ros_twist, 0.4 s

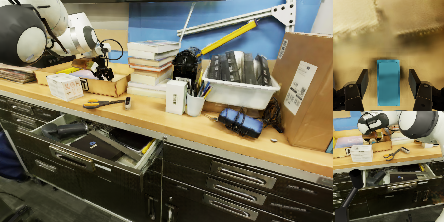R 754 362 22, 32 1 -95, 8 -100 1, 62. Camera 182 -379 329, 75 46 -47, 53 -85 3

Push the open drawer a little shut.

twist: {linear: {x: -0.002, y: -0.001, z: 0.010}, angular: {x: 0.00, y: 0.00, z: 0.00}}
gripper: {position: 0.061}
